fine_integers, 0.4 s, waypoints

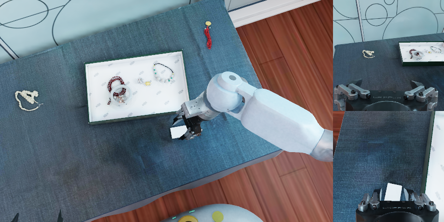R 419 -75 30, 0 42 -91, 100 3 1, 49. L 302 339 238, 79 -19 -59, -26 -97 -2, 104. Camera 182 46 1187, 26 -9 -96, -34 -94 0
41937,-7515,3041,-19479,-20221,-4416,4940,30208,33885,23834,26898,-3665,13779,10360

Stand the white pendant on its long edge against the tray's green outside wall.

42690,-7784,4441,-15539,-25118,-2616,6391,30208,33885,23835,26898,-3665,13779,10360
